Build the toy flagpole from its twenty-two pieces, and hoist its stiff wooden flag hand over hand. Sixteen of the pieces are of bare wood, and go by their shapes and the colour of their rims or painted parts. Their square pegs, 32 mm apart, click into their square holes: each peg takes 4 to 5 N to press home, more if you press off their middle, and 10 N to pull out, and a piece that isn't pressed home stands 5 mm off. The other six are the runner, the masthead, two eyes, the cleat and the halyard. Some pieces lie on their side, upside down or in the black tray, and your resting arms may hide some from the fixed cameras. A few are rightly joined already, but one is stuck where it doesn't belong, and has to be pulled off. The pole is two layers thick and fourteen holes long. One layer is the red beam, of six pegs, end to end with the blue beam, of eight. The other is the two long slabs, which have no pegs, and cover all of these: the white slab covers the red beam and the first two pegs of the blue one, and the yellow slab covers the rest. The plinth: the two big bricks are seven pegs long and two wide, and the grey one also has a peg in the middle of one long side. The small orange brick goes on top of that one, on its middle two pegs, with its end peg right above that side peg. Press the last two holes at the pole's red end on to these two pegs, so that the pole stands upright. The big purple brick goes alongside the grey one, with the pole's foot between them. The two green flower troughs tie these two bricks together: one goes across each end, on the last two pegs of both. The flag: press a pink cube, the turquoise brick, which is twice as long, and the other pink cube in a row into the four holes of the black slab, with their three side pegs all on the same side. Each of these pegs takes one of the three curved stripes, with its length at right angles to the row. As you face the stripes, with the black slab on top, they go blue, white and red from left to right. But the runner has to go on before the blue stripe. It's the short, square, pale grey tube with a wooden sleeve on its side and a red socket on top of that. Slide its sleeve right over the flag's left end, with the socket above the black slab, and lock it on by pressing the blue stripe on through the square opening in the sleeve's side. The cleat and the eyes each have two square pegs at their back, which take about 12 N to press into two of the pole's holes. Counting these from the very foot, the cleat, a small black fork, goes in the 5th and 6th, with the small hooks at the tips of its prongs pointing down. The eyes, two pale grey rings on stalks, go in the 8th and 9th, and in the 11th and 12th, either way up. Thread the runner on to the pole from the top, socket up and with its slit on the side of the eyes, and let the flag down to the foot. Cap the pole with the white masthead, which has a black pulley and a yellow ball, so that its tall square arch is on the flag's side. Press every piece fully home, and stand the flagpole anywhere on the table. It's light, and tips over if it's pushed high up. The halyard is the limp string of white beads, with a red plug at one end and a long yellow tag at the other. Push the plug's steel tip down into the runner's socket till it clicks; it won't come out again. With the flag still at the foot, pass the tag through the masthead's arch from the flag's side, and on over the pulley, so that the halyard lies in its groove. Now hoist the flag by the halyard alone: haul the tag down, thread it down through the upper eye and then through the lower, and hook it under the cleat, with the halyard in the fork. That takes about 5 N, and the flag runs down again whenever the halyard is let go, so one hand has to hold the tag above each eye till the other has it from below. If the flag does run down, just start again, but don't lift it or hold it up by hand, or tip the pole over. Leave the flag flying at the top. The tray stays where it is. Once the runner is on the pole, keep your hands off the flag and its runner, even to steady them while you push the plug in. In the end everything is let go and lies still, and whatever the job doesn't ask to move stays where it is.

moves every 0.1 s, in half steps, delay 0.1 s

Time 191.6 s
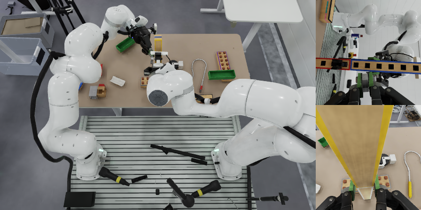C566 R499699400500558582600500500032e600625296 L493700419555511417511401494010e410665374

L528490496493500488490
L526496497494502490490
L518496499496500493490
L516494500497500495490
L515494498497500495490
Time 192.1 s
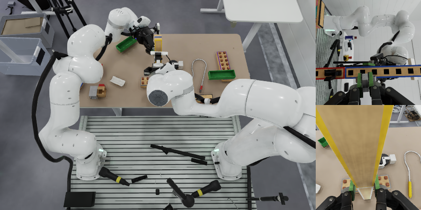C566 R499699400500558582600500500032e600625296 L498698418555503417503400498010e411668375

L518496499496500493490
L516496500496500493490
L512500500
L505502501
L503500501
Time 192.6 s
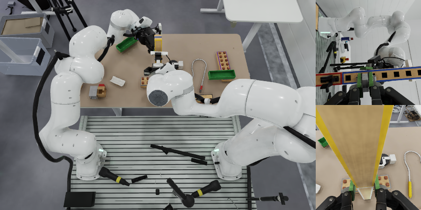C566 R499699400500558582600500500032e600625296 L500697418555499416499400501010e412669376

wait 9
L502500492500502500490
L504498484498504501490
L505498481
L502498483
L496500486
L496504489
